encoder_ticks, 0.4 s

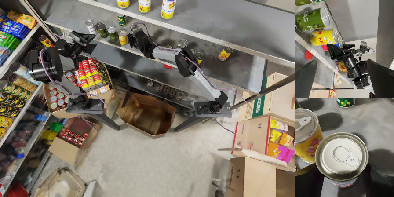R joints 52 158 126 16 22 5, 490 129 45, 84 48 -25, 50 -87 2, 57. L joints 16 91 24 62 43 -72, 372 357 154, 88 -47 -7, -6 -25 97, 86. Camera -248 24 881, 33 -1 -95, 2 -100 2
2640,3847,3484,2231,2294,2102,57,2226,3089,2316,2759,2541,1230,86

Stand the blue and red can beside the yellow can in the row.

2659,3809,3414,2268,2364,2118,17,2226,3089,2316,2759,2541,1230,87
